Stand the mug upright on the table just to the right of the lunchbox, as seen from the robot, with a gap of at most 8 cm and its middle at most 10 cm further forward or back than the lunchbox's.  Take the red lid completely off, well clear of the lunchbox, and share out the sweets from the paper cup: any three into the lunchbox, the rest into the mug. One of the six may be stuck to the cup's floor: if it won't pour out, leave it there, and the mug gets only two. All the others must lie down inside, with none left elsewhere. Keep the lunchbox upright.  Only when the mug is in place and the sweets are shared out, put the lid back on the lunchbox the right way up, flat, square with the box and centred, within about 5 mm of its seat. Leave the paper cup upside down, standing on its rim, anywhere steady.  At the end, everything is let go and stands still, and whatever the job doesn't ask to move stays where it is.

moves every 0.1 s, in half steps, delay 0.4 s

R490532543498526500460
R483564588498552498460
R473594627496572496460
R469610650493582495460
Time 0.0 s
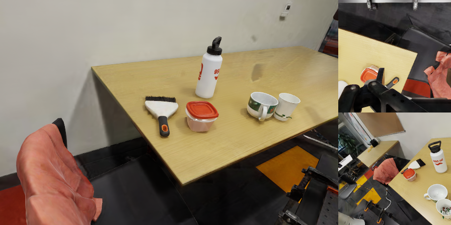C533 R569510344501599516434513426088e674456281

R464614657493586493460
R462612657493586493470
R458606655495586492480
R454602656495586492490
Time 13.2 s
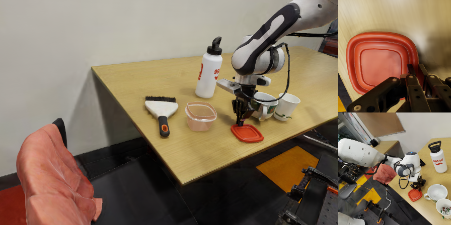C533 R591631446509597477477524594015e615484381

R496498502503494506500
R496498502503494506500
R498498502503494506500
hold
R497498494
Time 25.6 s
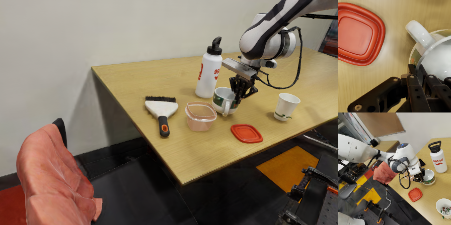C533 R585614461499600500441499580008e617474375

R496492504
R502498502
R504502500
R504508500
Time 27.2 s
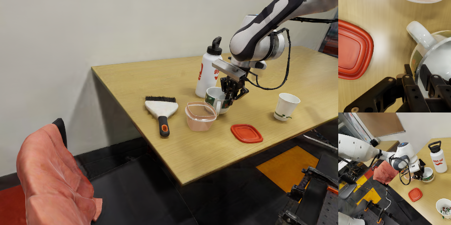C533 R578616461499600500441500581023e614477377

R504488500
R504488500
R504490500
R504490500
R504490500
R504490500
R504490500
R504490500
R506490499
R506490497
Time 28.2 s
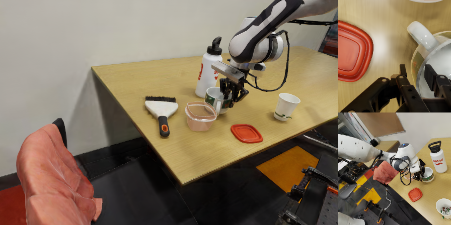C533 R578618462499600500441500581032e613478377

R506490497
R506492497
R506492497
R506492497
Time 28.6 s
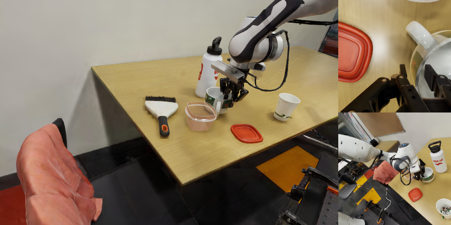C533 R578618462499600500443500582032e613478377

R506492497
R506492497
R506492495
R506494495
R505498493
R505500491
R505500491
R505500491
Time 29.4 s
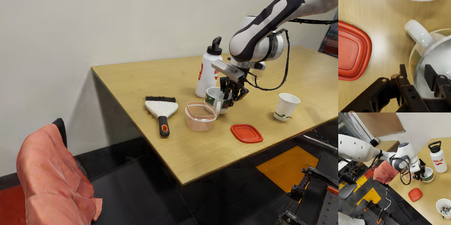C533 R578617462499600500443499582032e613478377

R503500492
R503500492
R503500492
R503500492
R503500492
R503500492
R503498494
R501498494
R502498496
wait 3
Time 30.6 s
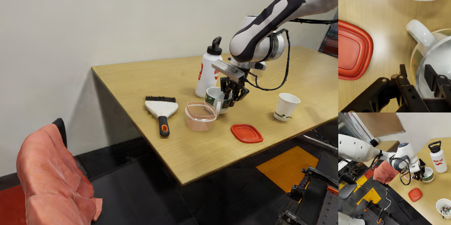C533 R578617462500600500442500582032e613478377

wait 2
R500460500
R500418500
R518388496496504504540
R539372488495508511540
R586402477491520525540
R627438467486528540540
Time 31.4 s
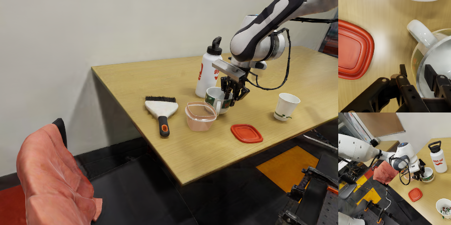C533 R578615462500600501442499582032e614476376

R655470460483530550534
R663484459483530554525
R655486462486532556516
R641480463488532556507
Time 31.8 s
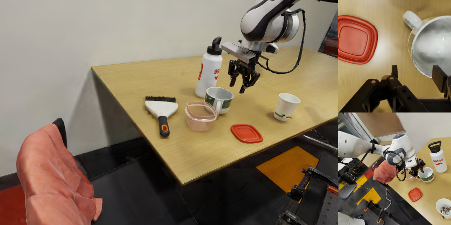C533 R585598463495600500449497586058e620467370

R632476470490532557500
R630472474490532557500
R631472482492532559500
R634474490494534561500
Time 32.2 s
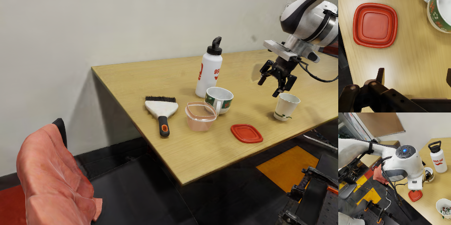C533 R613597457471596495468495595088e637461367

R634490508499538564500
R636512528501544566500
R610550555507546566500
R584580578511548563500
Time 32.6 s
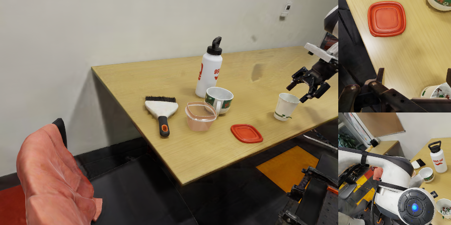C533 R637594450447585496488497599088e652461365

R550606595516548559500
R525618608520546554500
R499608609521538546500
R485594604520532538500
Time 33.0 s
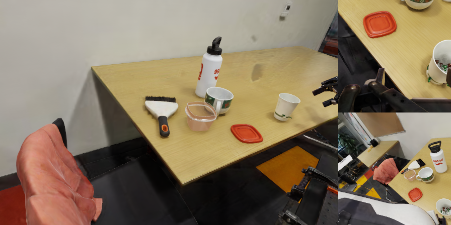C533 R658595449426566510514501599088e667468366

R471568593519520526500
R464548584516514516500
R477524569515508509500
R494510555515508505500
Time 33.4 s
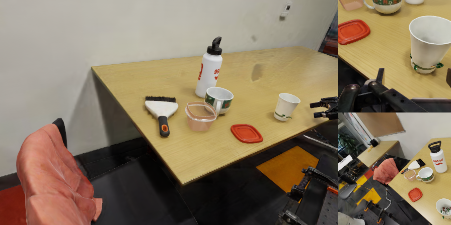C533 R662612457417548529535504593088e679485374

R507502544512508503500
R512502537512508503500
R512502535510508501500
R511504533510508503500
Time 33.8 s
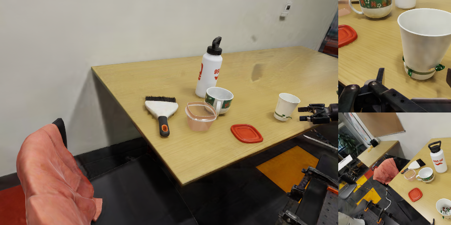C533 R655620464415540534539505592088e681496377

R509504531510508503500
R509504531510508503500
R509504531510508503500
R504504534510508503500
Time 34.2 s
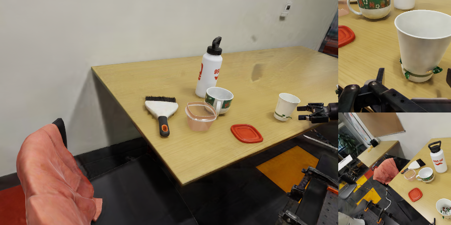C533 R655619465415540534539504592088e681497378

R498504534510508503500
R495506531508506501500
R491506529508504501500
R489506529508504501500
R489506527508504499500
R493506525508504499500
R498506522506504499500
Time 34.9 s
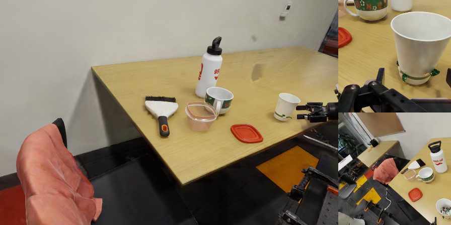C533 R654619467415539536540503591088e681497378

R502504520506504501500
R504504520506504501500
R504504520506506501500
R504504520506506501500
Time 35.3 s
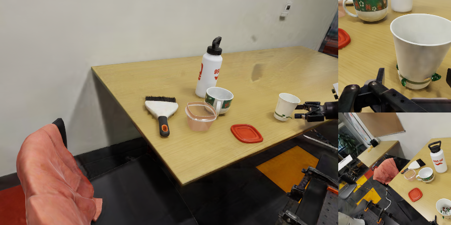C533 R652619468415539536540503592088e680498379

R504504520506504501500
R504504518506504499500
R504504518506504499500
R497504526506504499500
R490504535506504501500
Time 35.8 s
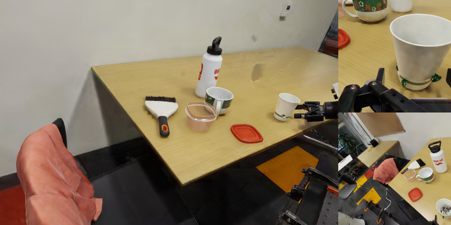C533 R652620468415539536540503591088e680498379

R478506540506504501500
R472508541506504501500
R472508539506504499500
R483508532504504500500
R489506529504506502500
R491504527504506502500
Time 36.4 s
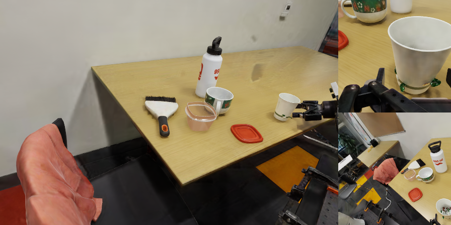C533 R650619470415538536540502592088e679498379

R491504527504506502500
R489506527504506502500
R485506528504506502500
R487506526504506502500
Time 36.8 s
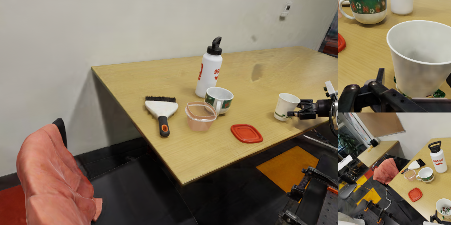C533 R646620472415539536540502592088e677498381

R492506523504504502500
R498504520504504502500
R504504520504506502500
R506504519504506502500
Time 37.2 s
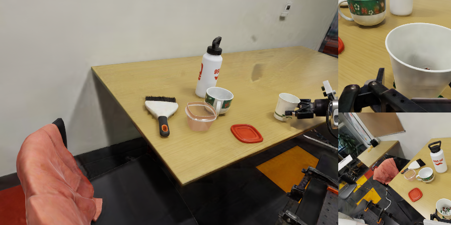C533 R644620473415539536540502592088e677499381

R504504520504506502500
R504502520504506502500
R504502520504504502460
R504504520504504502460
R504504520504504502460
R504504518504504502460
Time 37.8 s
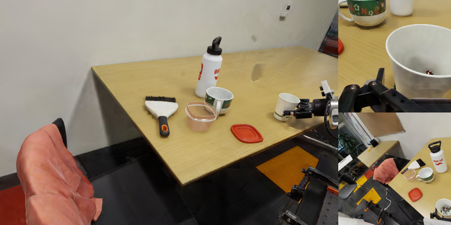C533 R643620473415539536540502592088e676499381

R504504518504504502460
R504504518504504502460
R504504518504504502490
R504504518504504502490
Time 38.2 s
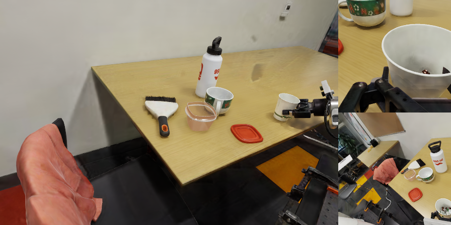C533 R643620473415538536540502592076e676499381

R504504518504504502490
R503504514
R503504508
R503504506
R504504504
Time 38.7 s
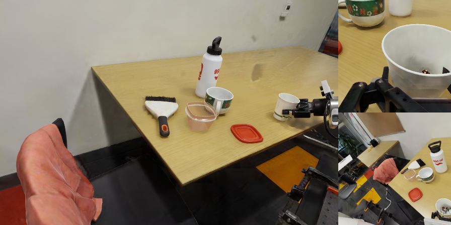C533 R643620474415538537541502591076e676499381

R504504504
R504504504
R504504504
R504504504
R502504502
R502504502
R502466498501498492490
R499428492503496486490
R492434481501486468490
R482448462499478452490
R474470442496470440490
R471488431495468434490
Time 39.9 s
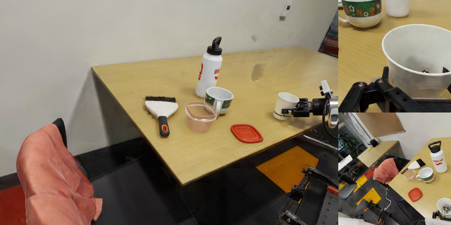C533 R643620476416538538542500591076e676499382

R476494424495466432490
R482496423495466432490
R488496423495468432490
R492494424495470434490
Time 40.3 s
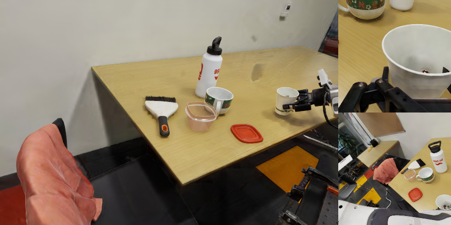C533 R642615476423554533534491594076e669489381

R494492426493470434490
R495490428493472434490
R495488432493474434490
R495488434495474434490
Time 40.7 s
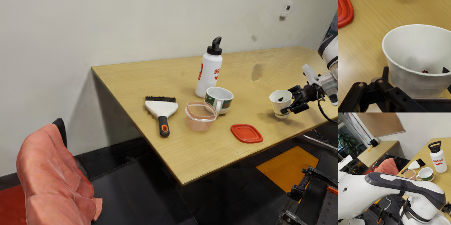C533 R637618470441577522514483598076e656480380

R495490436495474436490
R496492438495474436490
R498496444496478444490
R501502452499482452490
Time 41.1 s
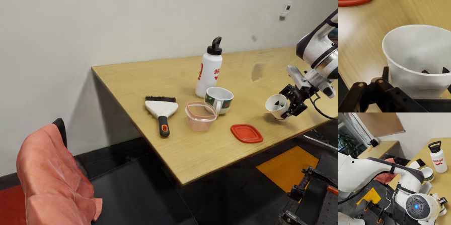C533 R635621463467593513493484598076e641474379

R506510457500486458490
R512518463500486460490
R515524466500486460490
R511528469500486458490
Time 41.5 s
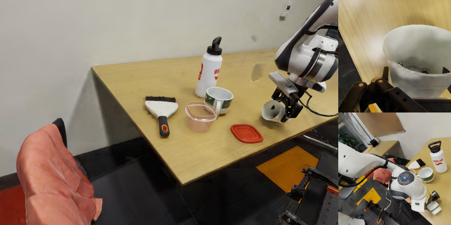C533 R632623456495599509475490596076e624473376

R512518479501492470490
R514510482500496480490
R518504484499500490490
R518504484497500494490
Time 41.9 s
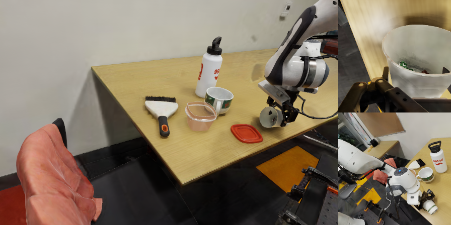C533 R631626452513599509465496594076e611475374

R518504484497502494514
R518504484497502494512
R518504484497502494512
R516502484497502494506
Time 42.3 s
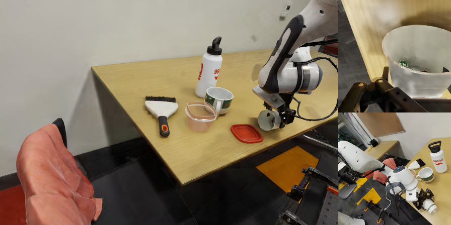C533 R630627451521597511462498592076e603478372

R513496489
R509492491
R507490493
R505490493
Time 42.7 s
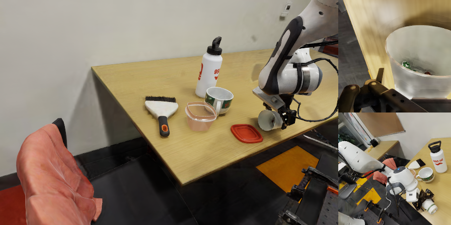C533 R631629451522597510462499592088e603479372

R503492494
R503492492
R503492492
R501492492491500515500
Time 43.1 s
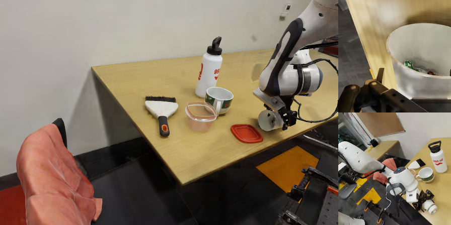C533 R632629450523597510462500593088e602479372

R501492492485500532500
R499492492479500548500
R498482498476500559500
R496478500476498563500
R486474505479498565500
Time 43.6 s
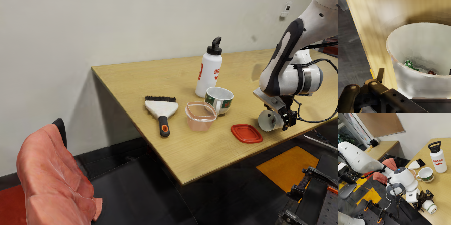C533 R632630450522597509462500593088e605479373

R477476506479496565500
R473476507481496564500
R471480509480496562500
R475486511480498562500
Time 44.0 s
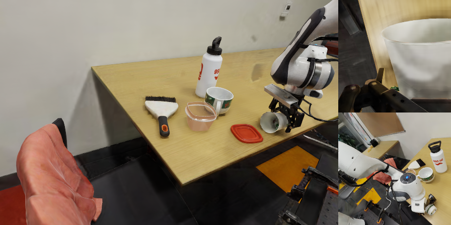C533 R634631448498600497464502593088e623476379

R475492513481498564500
R478494516483498564500
R480494518483500564500
R480494522483500564500
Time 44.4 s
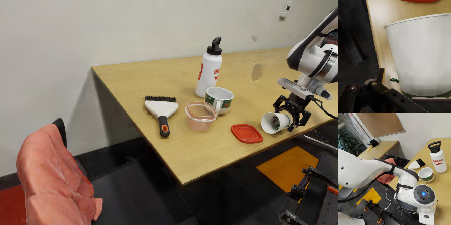C533 R634628447470594485463503593088e639477381

R482492524491500549500
R483492526497500532500
R480488524502500520500
R476482523504498516500
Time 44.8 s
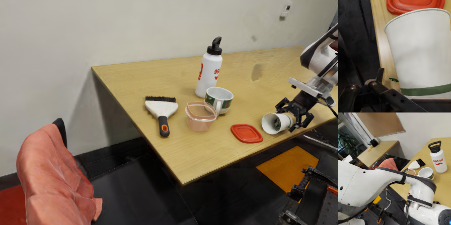C533 R633628445446580474463505593088e651485385

R478476518503498514500
R484478516503500512500
R487480513503500510460
R489480511503500510460
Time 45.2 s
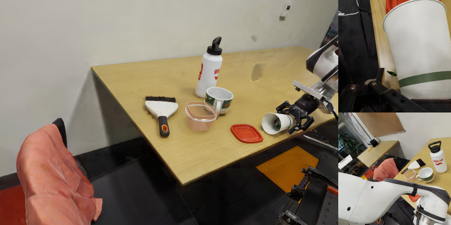C533 R633630446436571471463504593088e657493387

R489480511503500510460
R489480511503500510460
R489482509503500510460
R489482509503500510460
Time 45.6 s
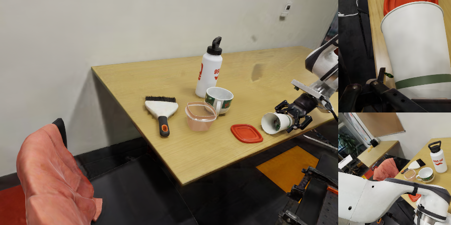C533 R632629447435571471462503593080e657494387

R491484509503500510460
R491484509503500510490
R491484509503500508490
R493486509503500508490
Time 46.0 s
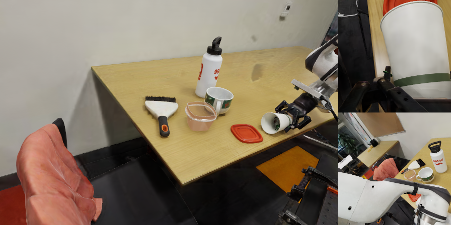C533 R632629448435570471462503593071e657494387

R493486507503500508490
R493486507503500508490
R493486507503500508490
R493486507503500508490
R493486507503500508490
R495488507503500506490
R496490504
R498494502
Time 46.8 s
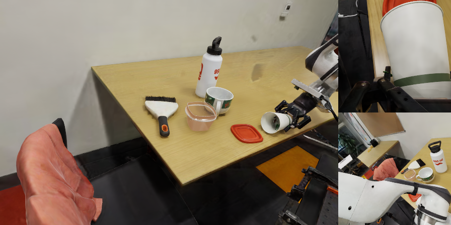C533 R631629448435570471462502592071e657494387

R498496500
R498496500
R498496500
hold
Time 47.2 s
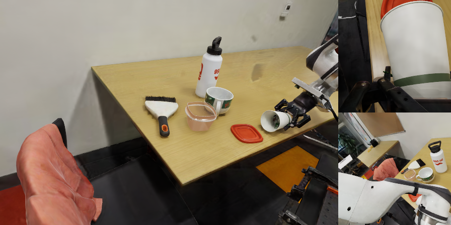C533 R631628449433569472462500592071e657494387

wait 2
R500476498498506500490
R500456496496514500490
R474450485499514494490
R449452469501512486490
R425464457504510477490
R412478449505506471490
R426488449503504474490
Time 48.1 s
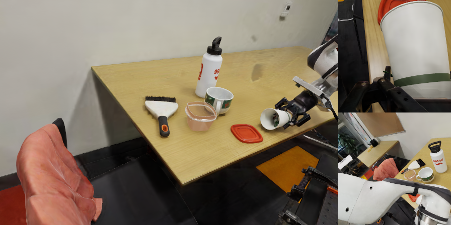C533 R630625450431568474464499593071e657492387

R439492452507504467490
R453492457510506461490
R470492465516508456490
R483488470517506452490
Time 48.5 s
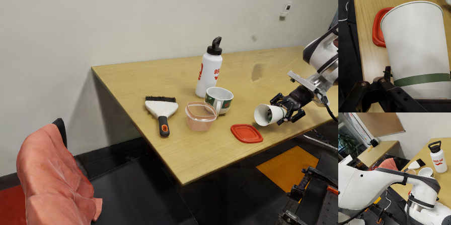C533 R619621447434572478467498594071e652484384

R495482474517506454490
R506480477516506458490
R516478480514504460490
R522478482512502461490
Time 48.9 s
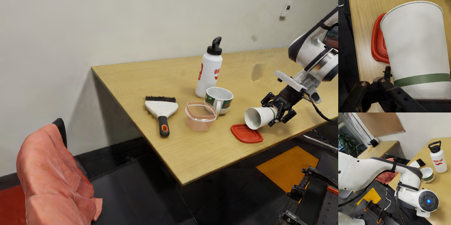C533 R611622443446582483467498594071e643476380

R523478486514502460490
R521478488514502460490
R517476488514502462490
R515476488514502462490
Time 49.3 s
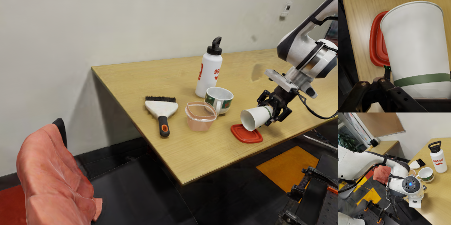C533 R608620442460591490468496595071e634470375

R513474489516502464490
R511474491516502464490
R511474491517502466490
R509472493519502466490
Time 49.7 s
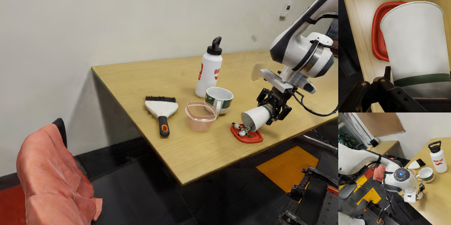C533 R609619442475597495467496594071e627466372

R507472493519502466490
R505472493521502466490
R497470492520500464490
R493470493522500462490
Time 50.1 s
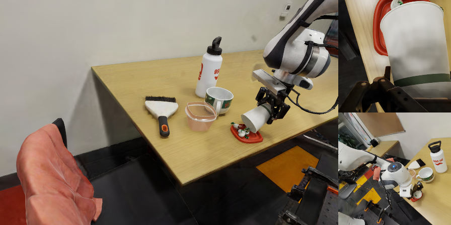C533 R609617441491600501467496594071e619464367

R489470493524500461490
R488474497526500461490
R488478501526498459490
R490480505526498459490
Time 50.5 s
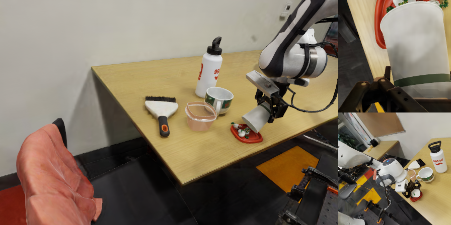C533 R609615440508599507466496594071e609463361

R493480507526498457490
R495478507526498457490
R525480526524498459490
R553482545524498459490
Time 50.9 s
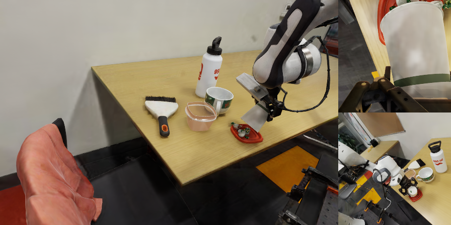C533 R606611437526595515465494594071e594465351

R555484549519498468490
R568484559517498472490
R571484563517496474490
R563484560516496476490
